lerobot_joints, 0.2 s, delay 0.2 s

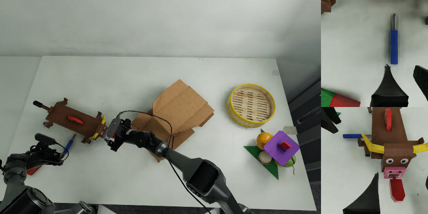R joints 52 128 -95 54 17 -63, 329 216 97, 29 75 -60, 94 -35 1, 72. L joints 51 89 -44 -33 46 92, 240 455 56, 37 -12 -92, -33 -94 -1, 40. Camera 62 -21 943, 42 2 -91, 2 -100 -2
{"right_j1.pos": 52.4, "right_j2.pos": 128.5, "right_j3.pos": -95.5, "right_j4.pos": 54.4, "right_j5.pos": 16.6, "right_j6.pos": -63.5, "right_grip.pos": 73, "left_j1.pos": 50.5, "left_j2.pos": 88.7, "left_j3.pos": -44.5, "left_j4.pos": -32.6, "left_j5.pos": 45.7, "left_j6.pos": 91.8, "left_grip.pos": 40}

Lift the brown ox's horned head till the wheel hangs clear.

{"right_j1.pos": 52.7, "right_j2.pos": 129.0, "right_j3.pos": -95.6, "right_j4.pos": 54.2, "right_j5.pos": 16.2, "right_j6.pos": -63.1, "right_grip.pos": 72, "left_j1.pos": 52.2, "left_j2.pos": 89.4, "left_j3.pos": -44.8, "left_j4.pos": -35.8, "left_j5.pos": 47.2, "left_j6.pos": 96.1, "left_grip.pos": 40}
